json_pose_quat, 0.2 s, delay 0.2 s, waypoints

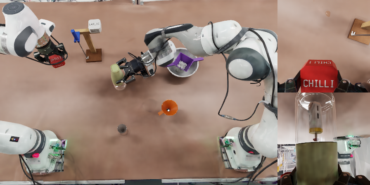R 333 140 136, -38 89 -23, -92 -39 0, 68. L 394 426 221, 0 1 -100, 39 -92 -1, 62. Camera -82 9 1055, 33 0 -94, -1 -100 -1
{"right": {"position": [0.333, 0.140, 0.136], "rotation": [0.342, -0.655, 0.432, 0.518], "gripper": 0.068}, "left": {"position": [0.394, 0.426, 0.221], "rotation": [0.004, -0.980, -0.197, 0.000], "gripper": 0.062}}

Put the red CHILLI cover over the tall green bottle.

{"right": {"position": [0.334, 0.139, 0.136], "rotation": [0.340, -0.656, 0.430, 0.519], "gripper": 0.028}, "left": {"position": [0.390, 0.367, 0.274], "rotation": [0.001, -0.980, -0.199, 0.000], "gripper": 0.022}}
